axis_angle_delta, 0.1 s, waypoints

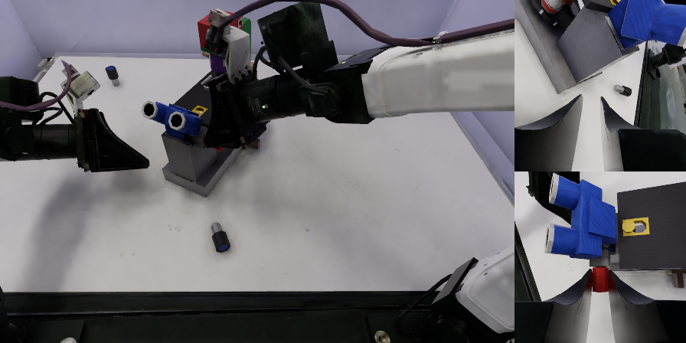R 279 26 146, 32 82 -48, 86 -46 -22, 20. L 283 163 85, 25 -95 -19, -68 -31 66, 23. Camera -85 -25 483, 64 -4 -76, -3 -100 3

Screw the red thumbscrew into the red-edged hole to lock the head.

right position: 0.2 0.2 0.0; rotation: 0.47 0.88 0.04 6.8; gripper: 0.0
left position: 0.0 0.0 0.0; rotation: -0.80 0.36 -0.47 0.2; gripper: 2.4
